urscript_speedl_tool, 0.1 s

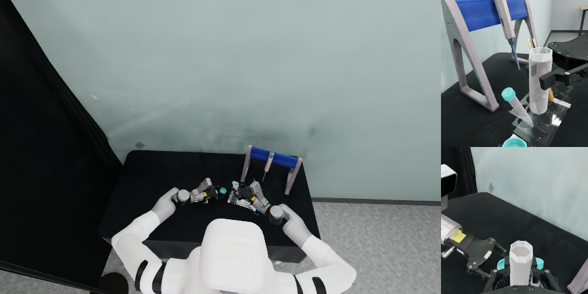R 98 1049 569, -70 19 68, 70 1 72, 28. L 23 1143 593, 85 38 37, 37 8 -92, 33. Camera 1215, 1 78 63, 100 -1 0

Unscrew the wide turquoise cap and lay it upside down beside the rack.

speedl(in_tool([-0.004, -0.001, 0.000, 0.00, 0.00, 0.00]), a=5) # right
rq_move(255) # right
speedl(in_tool([-0.019, 0.000, 0.010, 0.06, 0.02, -0.14]), a=5) # left
rq_move(255) # left
